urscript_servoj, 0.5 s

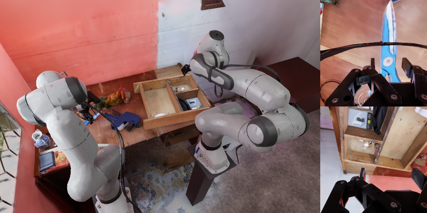R joints -3 -63 -6 -163 -3 126 -6, 343 -353 370, 44 0 -90, -1 100 0, 88. L joints 26 18 -26 -133 15 148 -120, 524 293 70, 0 0 -100, -95 -32 0, 55. Camera -413 240 1094, 60 -31 -74, -46 -89 0
servoj([-0.0565, -1.0988, -0.1030, -2.8448, -0.0467, 2.1938, -0.1059]) # right
rq_move(0) # right
servoj([0.4490, 0.3164, -0.4585, -2.3131, 0.2570, 2.5890, -2.0909]) # left
rq_move(94) # left

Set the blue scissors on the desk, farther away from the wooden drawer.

servoj([0.1721, -1.0506, 0.0150, -2.9682, 0.0794, 2.3533, -0.0581]) # right
rq_move(32) # right
servoj([0.4972, 0.2122, -0.4848, -2.1669, 0.1287, 2.3559, -1.8956]) # left
rq_move(211) # left
